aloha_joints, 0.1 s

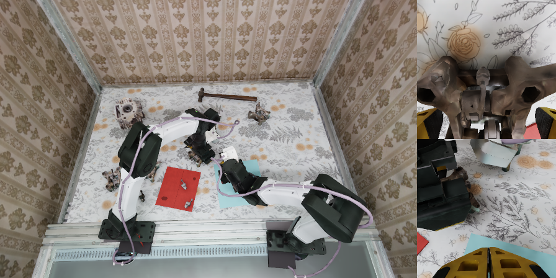R joints 55 84 30 16 23 17, 262 -43 86, 73 37 -58, 45 -89 -1, 0. L joints -36 124 94 -61 0 7, 324 64 36, -2 1 -100, -69 -73 1, 77. Camera -152 -30 946, 52 6 -85, 7 -100 -3
[-0.629, 2.164, 1.640, -1.066, 0.000, 0.126, 0.83, 0.968, 1.474, 0.520, 0.287, 0.393, 0.301, 0.00]

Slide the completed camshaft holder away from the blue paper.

[-0.628, 2.166, 1.635, -1.044, -0.001, 0.119, 0.84, 0.968, 1.474, 0.520, 0.287, 0.393, 0.301, 0.00]
